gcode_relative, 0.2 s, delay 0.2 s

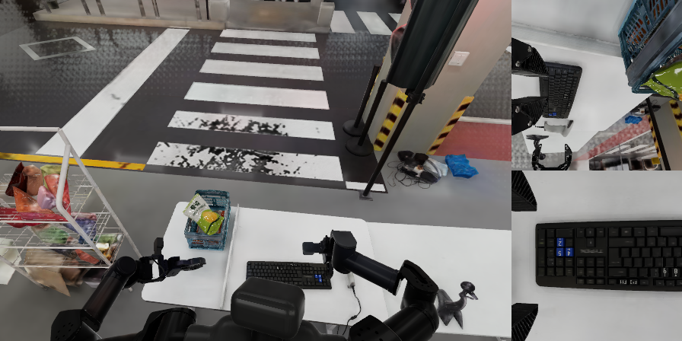R 435 -281 143, 4 0 -100, 100 5 4, 97. L 375 290 214, 39 -77 -51, 9 -52 85, 24. Camera -101 31 1332, 69 3 -72, 6 -100 2

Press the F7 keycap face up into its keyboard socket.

T1 G91 G1 X-0.1 Y-0.1 Z-1.3 A0.0 B0.0 C0.0 S96.5
T2 G91 G1 X0.0 Y0.0 Z0.0 A0.0 B0.0 C0.0 S23.1
